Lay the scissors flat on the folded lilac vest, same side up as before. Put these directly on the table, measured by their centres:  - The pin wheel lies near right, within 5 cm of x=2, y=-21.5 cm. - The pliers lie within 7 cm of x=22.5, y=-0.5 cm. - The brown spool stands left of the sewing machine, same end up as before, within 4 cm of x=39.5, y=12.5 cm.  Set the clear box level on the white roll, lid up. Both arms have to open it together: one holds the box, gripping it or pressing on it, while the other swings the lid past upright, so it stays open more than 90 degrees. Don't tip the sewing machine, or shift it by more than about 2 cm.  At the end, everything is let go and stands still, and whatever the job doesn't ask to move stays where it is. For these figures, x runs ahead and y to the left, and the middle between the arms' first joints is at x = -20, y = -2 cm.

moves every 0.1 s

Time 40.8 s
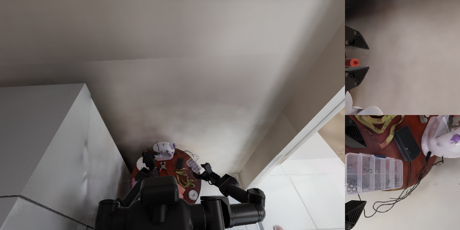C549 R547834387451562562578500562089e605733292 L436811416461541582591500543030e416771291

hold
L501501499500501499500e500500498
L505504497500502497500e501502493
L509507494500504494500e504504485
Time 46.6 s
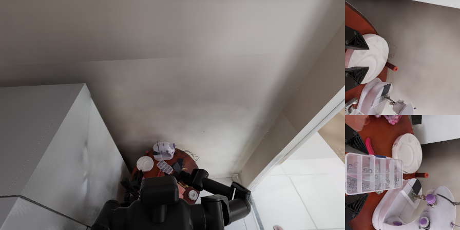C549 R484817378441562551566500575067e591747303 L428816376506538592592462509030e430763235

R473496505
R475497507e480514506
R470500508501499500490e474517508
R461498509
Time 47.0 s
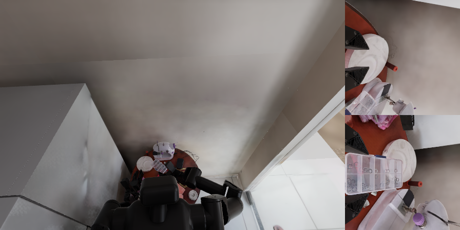C549 R472818380440562550564501576067e582753307 L428816376506538592592462509030e430763235

R474498508
R474498508501499500490
R470500510500498500490
R462498509
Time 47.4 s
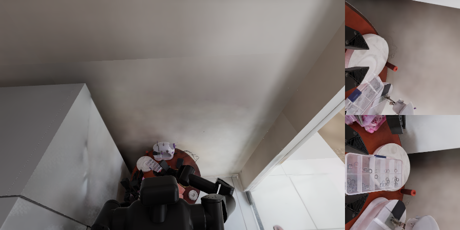C549 R460818383439562549563501578067e573756311 L428816376506538592592462509030e430763235

R474497508
R477503509501499500490
R478509512
R475507510
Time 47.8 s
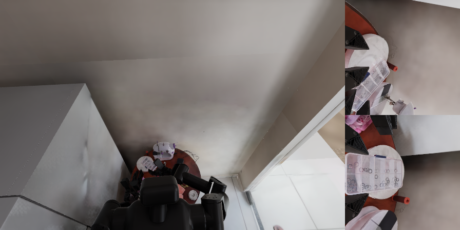C549 R451821386438562548562501578067e563759315 L428816376506538592592462509030e430763235

R479504509
R485503508
R490505506
R494506505
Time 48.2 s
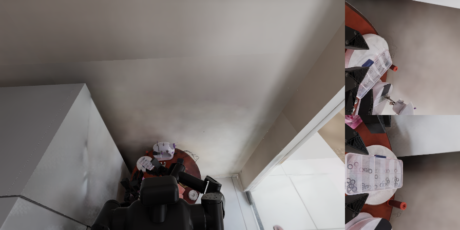C549 R446824388438562548562501578067e557760317 L428816376506538592592462509030e430763235

R496506504
R497505505
R497504505
R497504504
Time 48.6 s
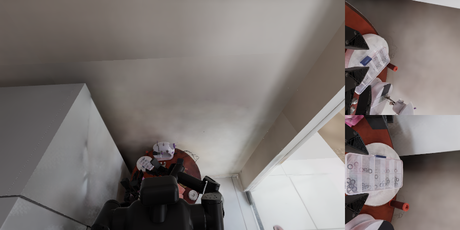C549 R445826389438562548562501578067e555760317 L428816376506538592592462509030e430763235

R496504504
R497502503
R498499502
R499499501
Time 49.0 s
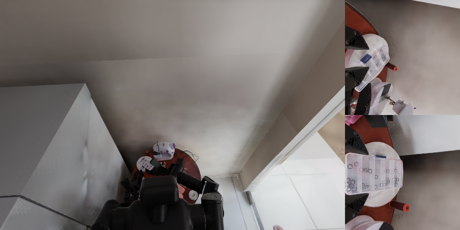C549 R444828390438562549562501578067e554760317 L428816376506538592592462509030e430763235

R499499501
R499498501
R499498501
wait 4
R501500500500499500514
R501500500500499500512
R505505497501500501510
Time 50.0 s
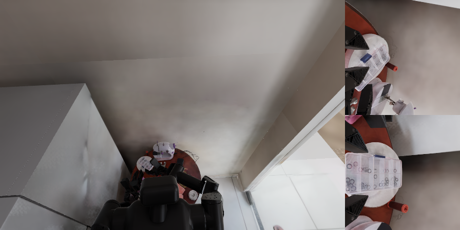C549 R444827390438562548562501579074e554760317 L428816376506538592592462509030e430763235

R508509495
R510514492501499501500
R508511493
R508512494
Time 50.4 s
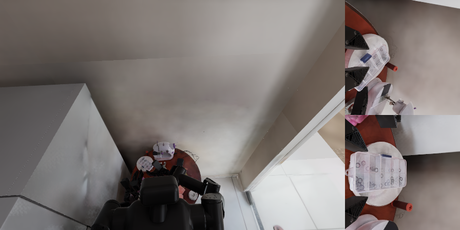C549 R446830389436559550561500579077e556761315 L428816376506538592592462509030e430763235

R506510495500500501500
R506509495
R508511494
R506508495500500500500
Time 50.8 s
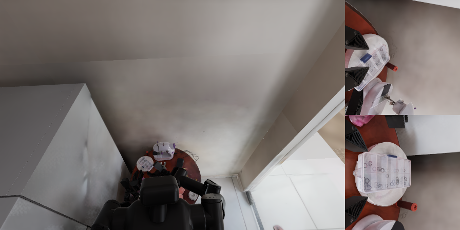C549 R448832388436558550562500579077e557762313 L428816376506538592592462509030e430763235

R504506497
R503505497
R502503498
R501503498
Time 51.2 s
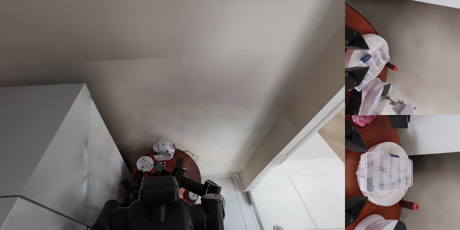C549 R448833387436557551562500579077e558762313 L428816376506538592592462509030e430763235

R501503499
R501502498
R501502499
hold
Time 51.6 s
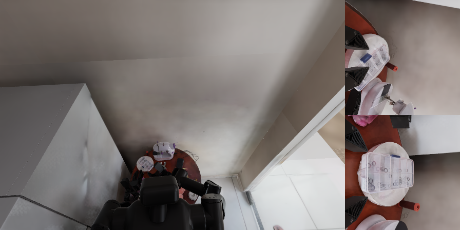C549 R449833387436558550562500579077e558762313 L428816376506538592592462509030e430763235

hold
hold
hold
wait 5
R500500500500500500460 L500500500500501500469
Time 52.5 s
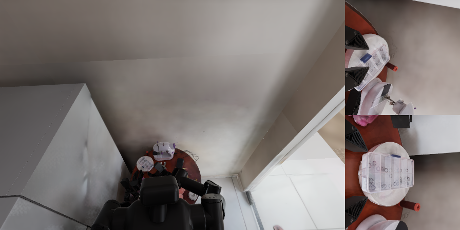C549 R449833387436558550562500579074e558762313 L428816376506538592592462509026e430763235

R500500500500500500460 L500500500500501500469
R500500500500500500460 L499500500500500500478
R500500500500500500460
R500499500500500500460
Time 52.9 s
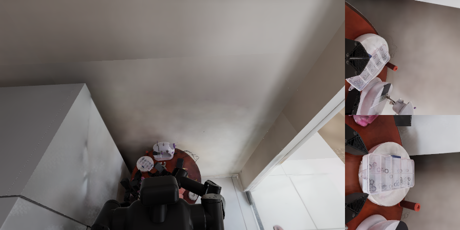C549 R449833387436558550562500579067e558762313 L428816376507538592592462509000e430763235

R500499500500500500460
hold
hold
hold
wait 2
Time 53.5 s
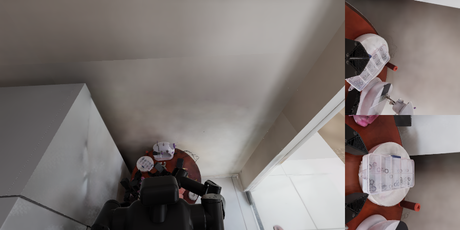C549 R449833387436558550561500579067e558762313 L428816376507538592592462509000e430763235

hold
L501506509e500505509
L503519530e499516531
L506527548e499523549
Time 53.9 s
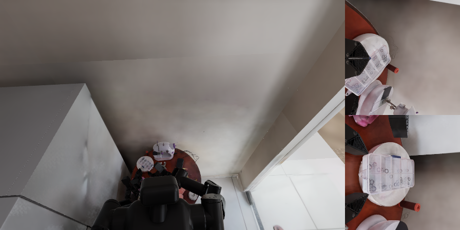C549 R449833387436558550561500579067e558762313 L429822382507538592592462509000e430766241

L507520545e499519545
L504506526e500509524
R499500498 L502500508
R497501496 L503499502
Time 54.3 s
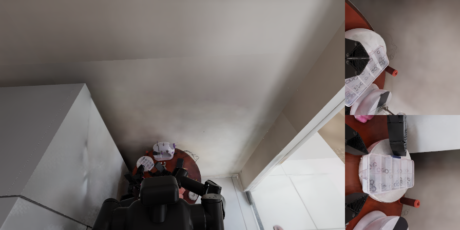C549 R450833388437558551562499578067e558762313 L429825391506538592592463509000e430770250

R497501496 L503499501
R497501496 L503499501
R497501496 L503499501
R497501496 L503499501
R497501496 L503499501
R497501496 L503499501
R497501496 L504492502
R497501496 L505486503
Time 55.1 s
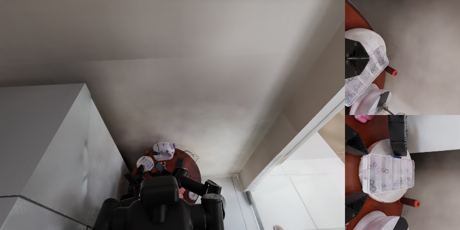C549 R450833388436558551562499578067e558762313 L429824391506539592592463510000e429770250

R497501496 L506478505500499500500e484499497
R497501496 L507475505e479499497
R497501496 L511474508501500500500
R497501496 L512478509
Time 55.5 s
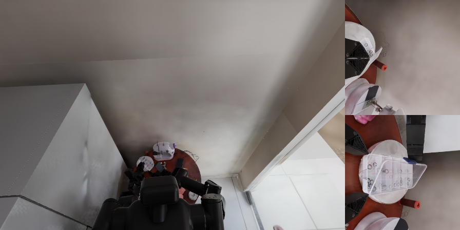C549 R449833387436558550562500579067e558762313 L431815393503539592592463512000e424770250

R498500497 L513481511499499499500e487502508
L511481513499498500500e482503512
R502500502 L513484516500499501500
R502500502 L515486518
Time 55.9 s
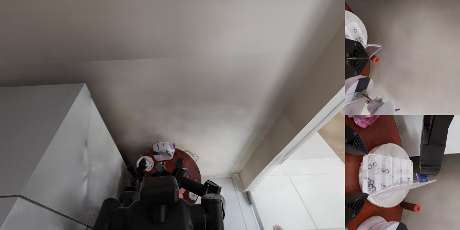C549 R448833386435558550561500579067e558762313 L435809398501540592591463515000e421771254

R502500502 L515491518500499500500e492504520
R501500502 L513495516e487503520
R501500502 L511498513500500501500
L506499507
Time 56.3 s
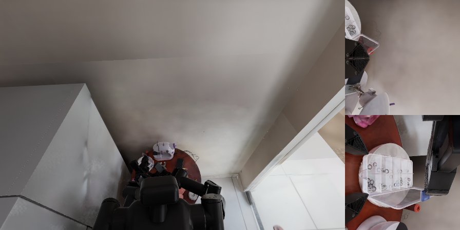C549 R448833387435558550561500579067e558762312 L440807403499540592591462517000e419772261

L505501506e486500511
L505503506499499500500e481500513
L505503507
L506501506
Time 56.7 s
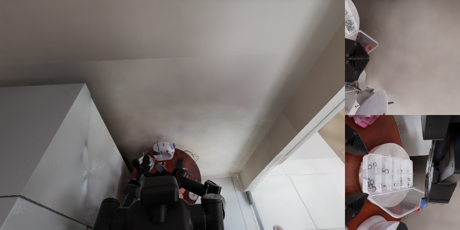C549 R448833387435558550561500579067e558762313 L441807406499540592591462518000e415772265

L505502506500499501500
L505503506e489499513
L505502504e483498512
L502502502
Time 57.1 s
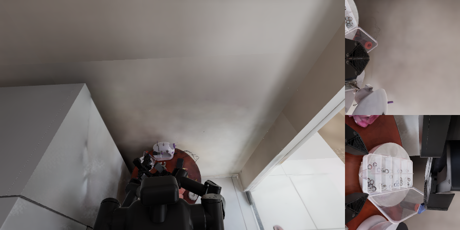C549 R449833387436558550561500579067e558762313 L443807408497540592591462519000e413772269

hold
L500502499
L500502499
L500502499
L500502499
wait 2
L501496501501501500500e502500498
L503484503503505502500e508501494
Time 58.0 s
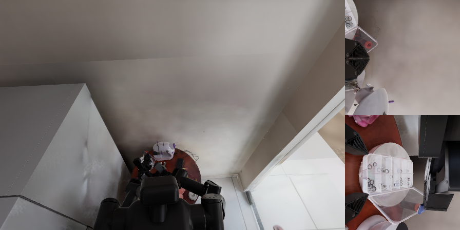C549 R449833387436558550561500579067e558762313 L444807408499539592592464516000e413772268

L501471503505508504500e515501488
L492465500506509506500e520501483
L480472492503508508500e523500479
L468483483499505508500e524499478
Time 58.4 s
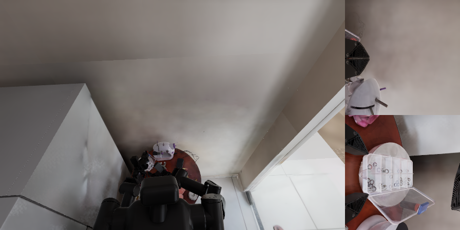C549 R449833387436558550561500579067e558762313 L440796407508535593597474501000e420772262

L461493477496502507500e523498479
L462501476495500506500e519497482
L474502482496499503500e512498488
L489501491e506499495
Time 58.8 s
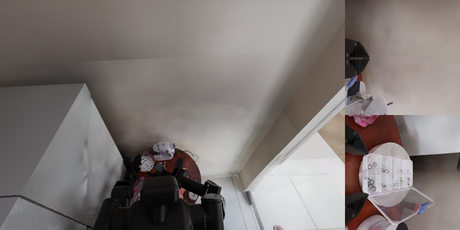C549 R449833387436558550561500579067e558762313 L428796400506541591598481501000e426771256

L497499498
hold
hold
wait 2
R501500499500500500514 L500495498500497500540
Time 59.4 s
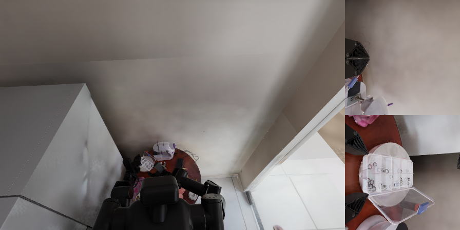C549 R449833387436558550561500579067e558762312 L427795399506541591598481503003e427771256

R501500499500500500514 L500491496500494500540
R509493493500500500512 L502483491500490500540e504498491
R517486486500499500506 L502478486500487500535e501497489
R525473480 L504472482500488500523
